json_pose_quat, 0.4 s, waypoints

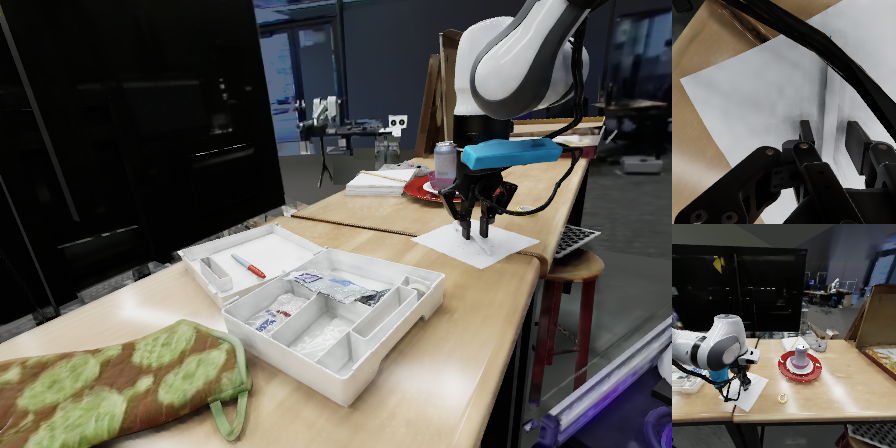R 344 64 20, 1 1 -100, 45 89 1, 30. Camera -55 579 286, 82 -46 -35, -52 -85 -10
{"arm": {"position": [0.344, 0.064, 0.020], "rotation": [0.004, 0.230, 0.973, 0.004], "gripper": 0.030}}

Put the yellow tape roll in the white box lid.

{"arm": {"position": [0.345, 0.028, 0.060], "rotation": [0.001, 0.231, 0.973, 0.004], "gripper": 0.066}}
